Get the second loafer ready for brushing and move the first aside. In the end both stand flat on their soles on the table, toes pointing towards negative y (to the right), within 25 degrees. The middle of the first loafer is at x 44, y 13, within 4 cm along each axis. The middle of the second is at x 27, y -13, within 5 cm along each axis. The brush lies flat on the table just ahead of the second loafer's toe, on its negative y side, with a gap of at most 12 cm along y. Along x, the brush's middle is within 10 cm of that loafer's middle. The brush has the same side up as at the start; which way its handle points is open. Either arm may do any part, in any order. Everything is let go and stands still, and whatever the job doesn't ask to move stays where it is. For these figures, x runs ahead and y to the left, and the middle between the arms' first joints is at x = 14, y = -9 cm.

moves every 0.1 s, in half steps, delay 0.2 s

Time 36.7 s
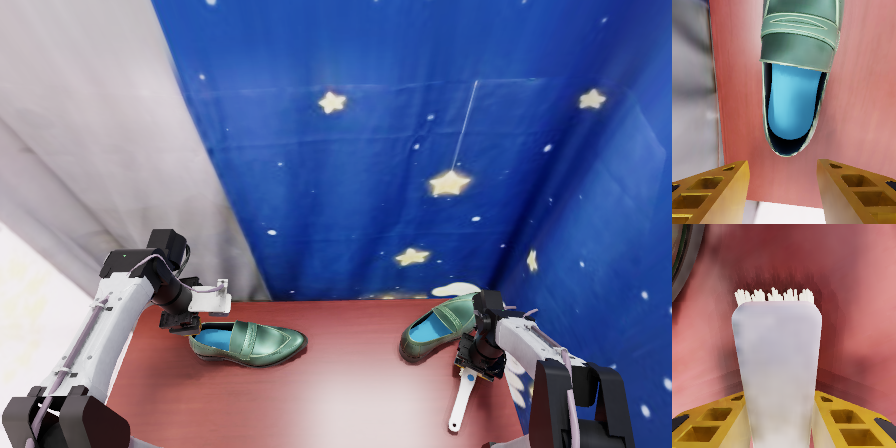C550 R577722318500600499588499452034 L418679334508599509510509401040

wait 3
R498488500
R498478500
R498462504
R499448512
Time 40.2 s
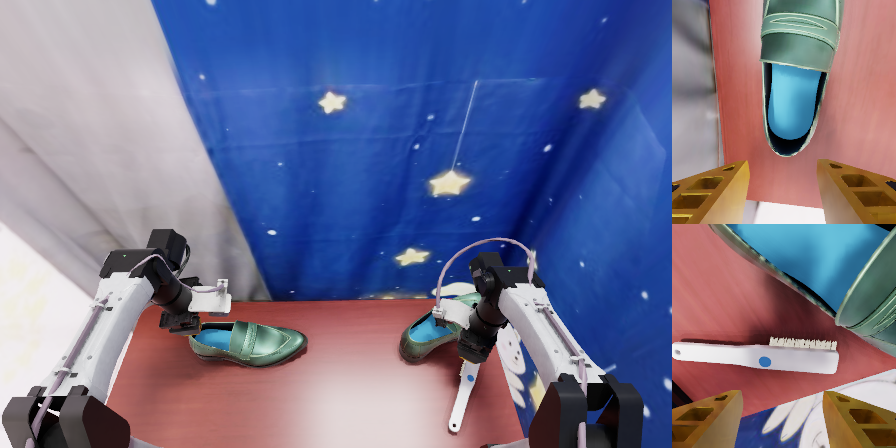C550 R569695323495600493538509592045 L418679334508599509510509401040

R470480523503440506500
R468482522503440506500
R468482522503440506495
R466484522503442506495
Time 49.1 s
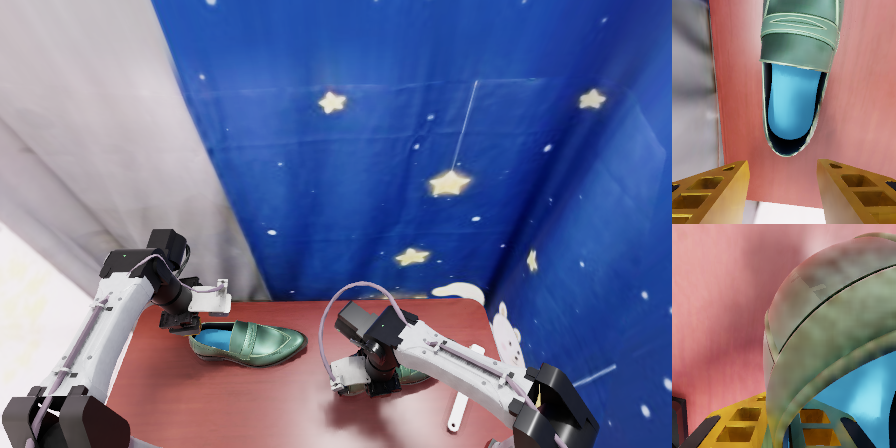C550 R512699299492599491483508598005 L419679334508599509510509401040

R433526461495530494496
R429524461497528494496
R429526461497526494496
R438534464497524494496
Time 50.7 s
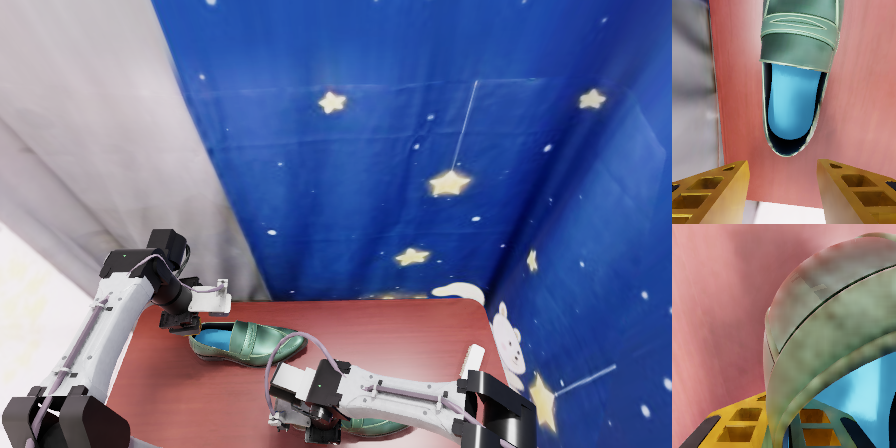C550 R486707283488599491505510599005 L419679334508599509510509401040

R518542500499500488496
R520540500499500488496
R520540500499500488496
R522540500499500488496
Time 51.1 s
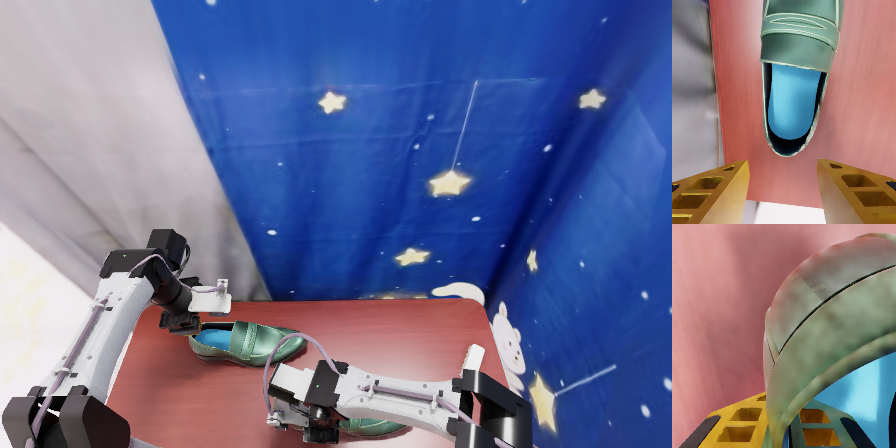C550 R486708283488599491505510599005 L419679334508599509510509401040

R522540500499500488496
R520534500499500488496
R512522501501500492496
R504508504
R502502504
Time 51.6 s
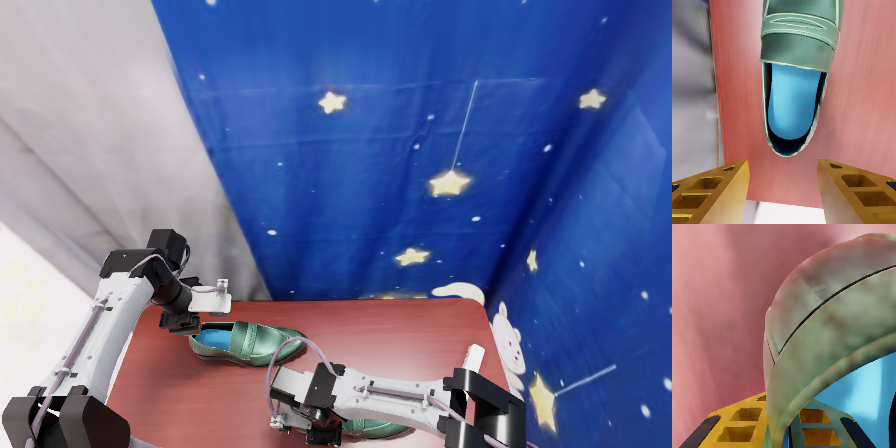C550 R488712283493599489505511599005 L419679334508599509510509401040

R502502504
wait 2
R502500502502500500536
R502502502502500500536
R502500498498500500522
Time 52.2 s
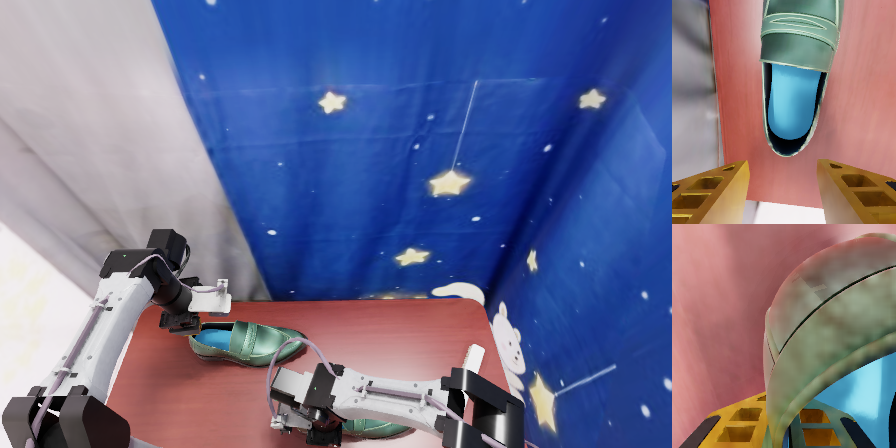C550 R488713283493599491506509599018 L419679334508599509510509401040

R499500494
R499500494
R499500494
R499490494
R502480496
R502468498
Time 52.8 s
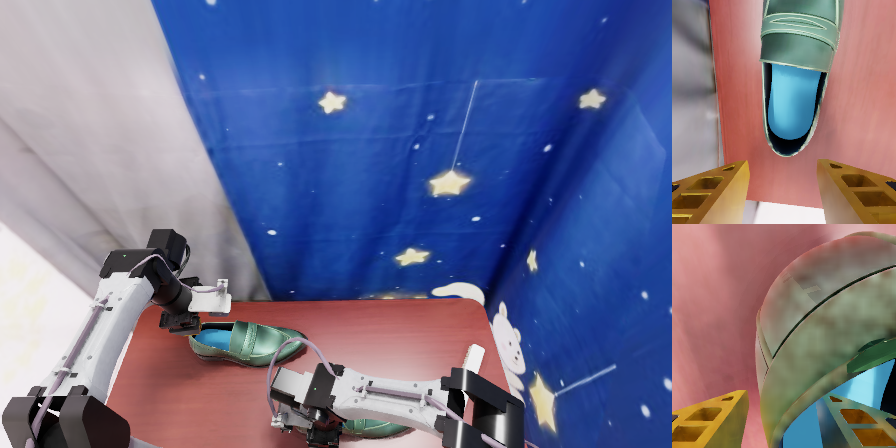C550 R488713284493599492506509599040 L419679334508599509510509401040

R496456502
R487436507501500508500
R479420510503500512500
R479406514503500514500
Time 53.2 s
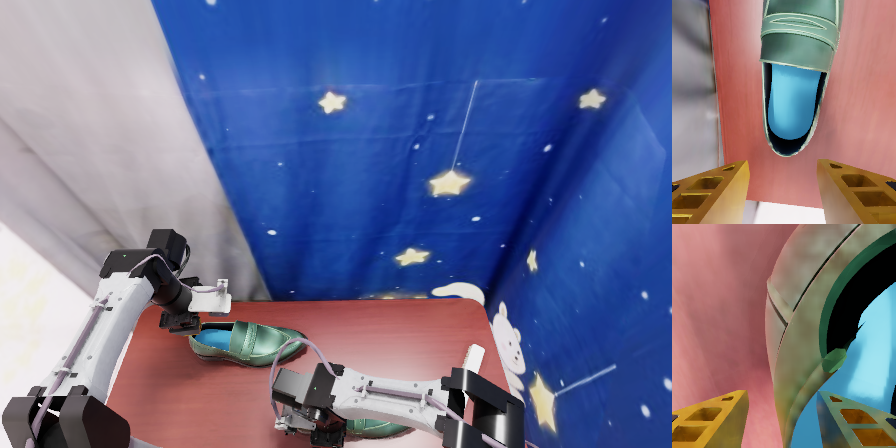C550 R492711282499599489506511599040 L419679334508599509510509401040

R484400516503500514500
R496388521503500514500
R507378525503500514500
R519376530504500516500
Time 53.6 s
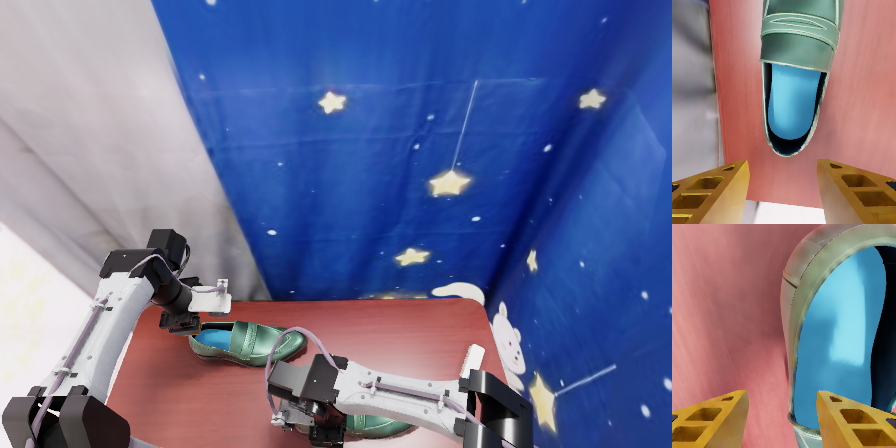C550 R492699283499599489506511599040 L419679334508599509510509401040

R525382529504498516500
R514418523503498514500
R498450514503496514500
R493474507501498510500
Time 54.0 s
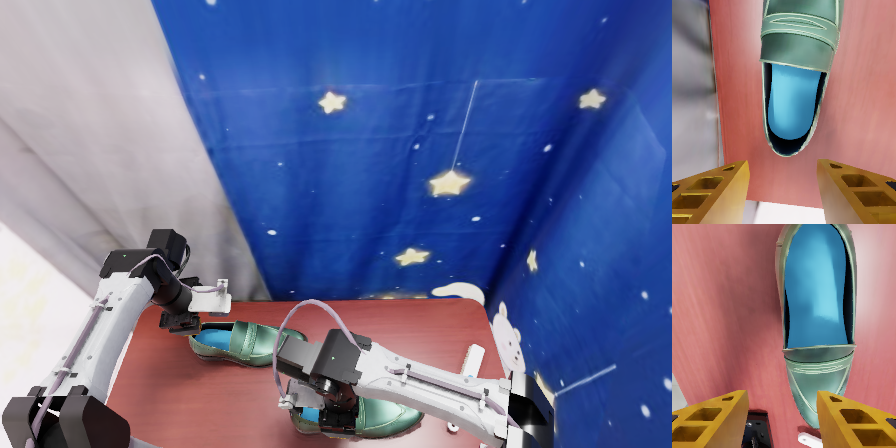C550 R498683286496599490507510599040 L419679334508599509510509401040

R495478507501498508500
R495478507501500508500
R495478507501500508500
R494480505501500506500
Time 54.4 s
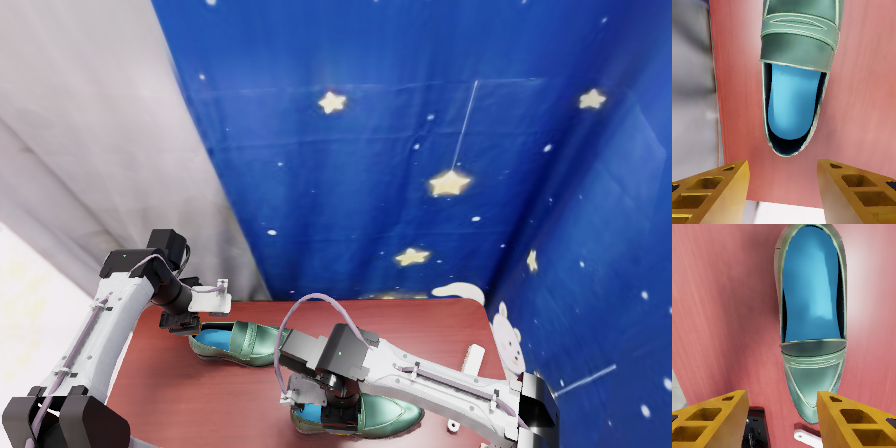C550 R497682287495599490505510599040 L419679334508599509510509401040

R496484502
R498490502
R500496502
hold
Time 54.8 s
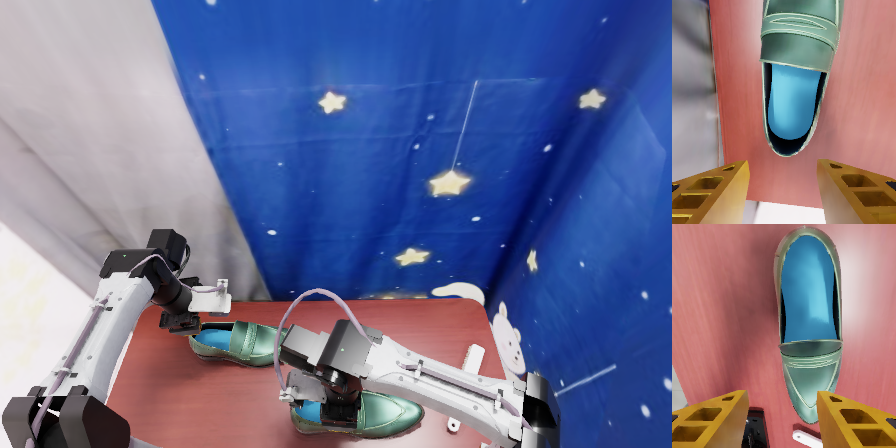C550 R497680287493599490505510599040 L419679334508599509510509401040

hold
hold
hold
hold
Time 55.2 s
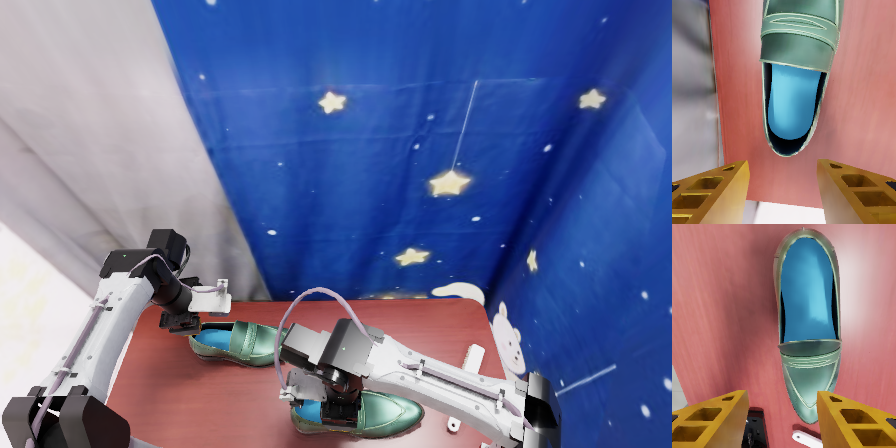C550 R497680288493599490505510599040 L419679334508599509510509401040

hold
hold
hold
hold
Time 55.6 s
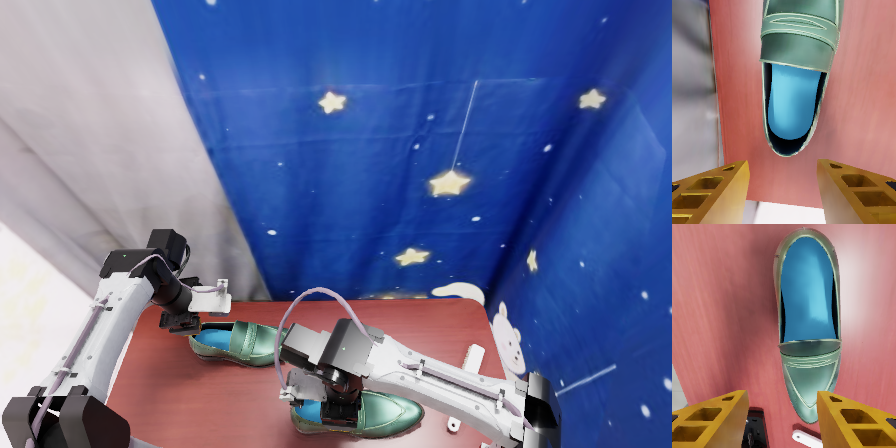C550 R497680287493599490505510599040 L419679334508599509510509401040

hold
hold
hold
hold
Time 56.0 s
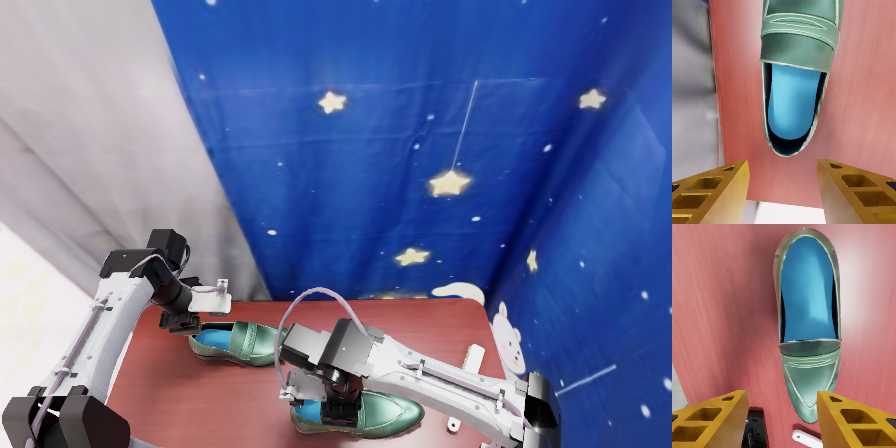C550 R497680287493599490505510599040 L419679334508599509510508401040

done
